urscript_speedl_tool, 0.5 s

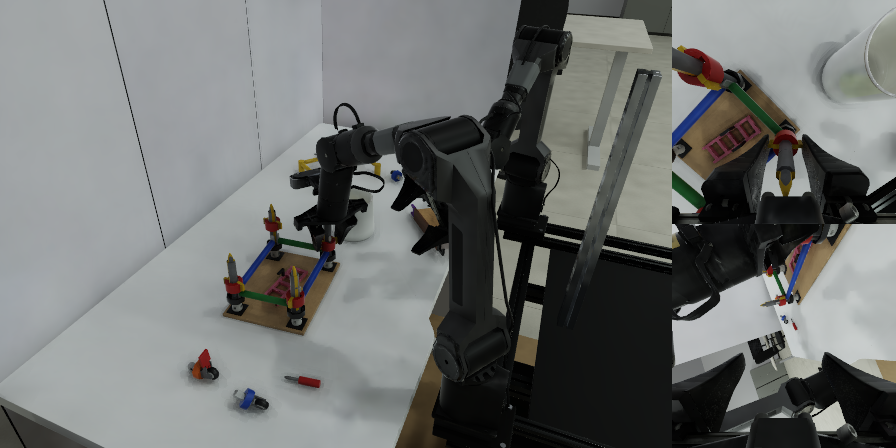R 129 489 742, -70 37 -61, 41 91 8, 99. L -16 570 819, -10 98 19, 88 0 47, 41. Camera 643, 0 55 84, 100 0 0

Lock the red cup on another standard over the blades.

speedl(in_tool([0.000, 0.000, 0.000, 0.00, 0.00, 0.00]), a=5) # right
rq_move(0) # right
speedl(in_tool([0.000, 0.002, 0.003, -0.14, 0.01, 0.67]), a=5) # left
rq_move(160) # left
